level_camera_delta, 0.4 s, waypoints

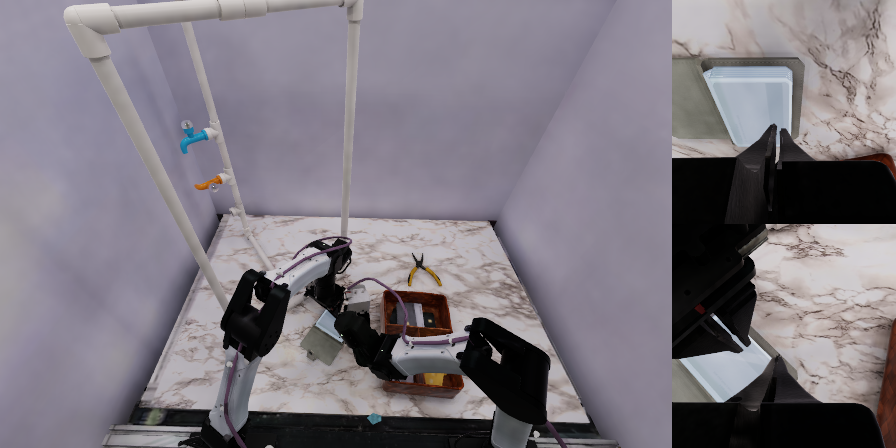R 48 782 393, -18 45 88, 98 0 20, 0. L 2 793 414, -2 100 -1, 56 2 83, 0. Camera 834, 1 71 71, 100 -1 0

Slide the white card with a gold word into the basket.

R501519499499498499500 L498515499500499500500
